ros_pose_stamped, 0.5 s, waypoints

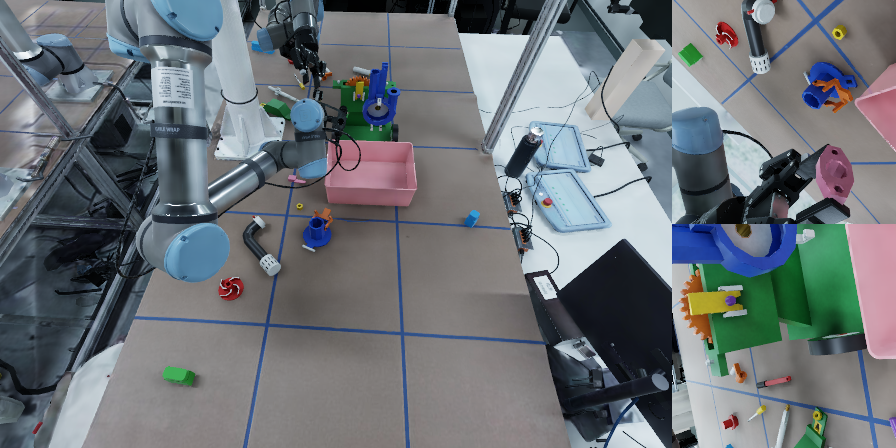R 303 -197 294, -2 80 -59, -19 -59 -79, 54. L 287 -135 366, 17 -88 -43, 67 43 -61, 44. Camera 420 -1132 1012, -3 57 -82, 100 5 0
right_pose: {position: {x: 0.3034, y: -0.1968, z: 0.2942}, orientation: {x: -0.889, y: 0.081, z: 0.054, w: 0.447}}
right_gripper: {position: 0.0536}
left_pose: {position: {x: 0.2873, y: -0.1350, z: 0.3659}, orientation: {x: 0.263, y: 0.804, z: -0.464, w: 0.260}}
left_gripper: {position: 0.0445}

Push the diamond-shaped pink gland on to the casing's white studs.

right_pose: {position: {x: 0.2967, y: -0.1906, z: 0.3041}, orientation: {x: -0.883, y: 0.054, z: 0.061, w: 0.462}}
right_gripper: {position: 0.0131}
left_pose: {position: {x: 0.2873, y: -0.1350, z: 0.3658}, orientation: {x: 0.263, y: 0.805, z: -0.464, w: 0.261}}
left_gripper: {position: 0.0447}
